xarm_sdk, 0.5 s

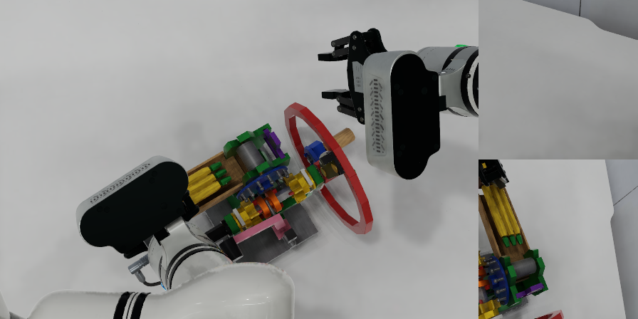R 439 -65 236, 40 46 -79, 88 3 47, 32. L 334 149 163, 49 30 -82, 49 -87 -3, 16. Camera 165 64 935, 27 -3 -96, -11 -99 0
right.set_servo_cartesian([438.7, -64.9, 235.7, 149.5, -23.5, 105.0])
right.set_gripper_position(460)
left.set_servo_cartesian([334.1, 149.5, 162.9, -178.0, -34.9, 27.9])
left.set_gripper_position(226)

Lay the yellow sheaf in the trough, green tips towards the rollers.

right.set_servo_cartesian([478.2, -71.0, 222.1, 166.9, -21.4, 93.7])
right.set_gripper_position(453)
left.set_servo_cartesian([334.3, 149.5, 162.8, -178.0, -34.8, 28.0])
left.set_gripper_position(0)
